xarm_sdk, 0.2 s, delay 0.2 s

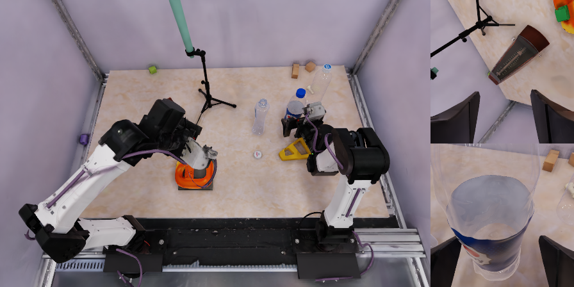R 440 -263 86, 96 26 -9, 26 -97 0, 88. L 255 138 295, 51 -34 -79, -66 43 -62, 58. Camera -170 12 966, 49 3 -87, 0 -100 -3
right.set_servo_cartesian([440.2, -262.5, 85.5, 177.8, -84.9, 17.1])
right.set_gripper_position(850)
left.set_servo_cartesian([255.1, 138.3, 295.1, -141.7, -0.3, -123.4])
left.set_gripper_position(562)

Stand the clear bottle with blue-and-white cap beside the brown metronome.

right.set_servo_cartesian([442.8, -258.4, 84.2, 178.8, -84.7, 16.8])
right.set_gripper_position(170)
left.set_servo_cartesian([241.2, 133.1, 304.6, -147.6, 5.5, -136.1])
